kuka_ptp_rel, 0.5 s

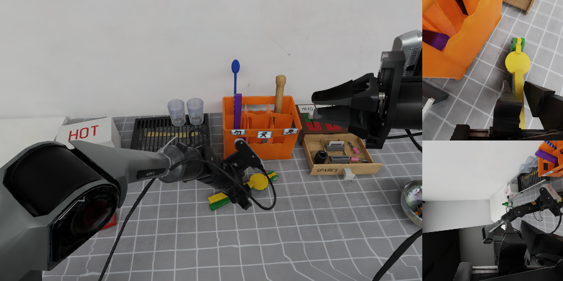R joints -6 73 -55 79 74 -10, 279 -113 352, 32 91 -25, -8 -24 -97, 24. L joints -38 123 -69 -44 19 61, 347 -28 21, 23 -45 -86, -90 -44 -1, 32. Camera 11 35 589, 66 2 -75, 0 -100 -3

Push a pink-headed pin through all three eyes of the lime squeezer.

R: GRIP(24.3)
L: PTP_REL {A1 0.03, A2 0.03, A3 0.02, A4 -0.09, A5 -0.02, A6 0.13}
L: GRIP(32.6)
